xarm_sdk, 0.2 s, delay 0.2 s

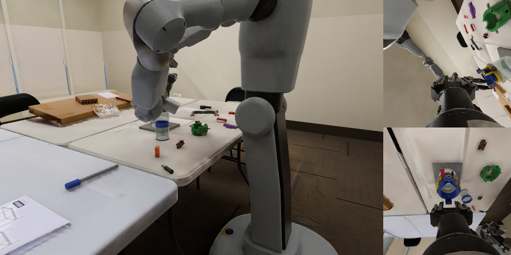R 516 53 158, 2 50 -87, -100 4 0, 45. L 369 72 271, 27 -94 23, 56 -5 -83, 22. Camera -246 975 371, 49 -82 -29, -86 -51 0
right.set_servo_cartesian([515.9, 53.3, 158.0, 179.8, 29.9, -92.3])
right.set_gripper_position(376)
left.set_servo_cartesian([369.0, 71.7, 271.3, -74.3, 30.5, -156.0])
left.set_gripper_position(186)

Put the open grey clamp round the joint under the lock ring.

right.set_servo_cartesian([516.3, 22.4, 206.5, 174.8, 30.4, -103.1])
right.set_gripper_position(265)
left.set_gripper_position(193)
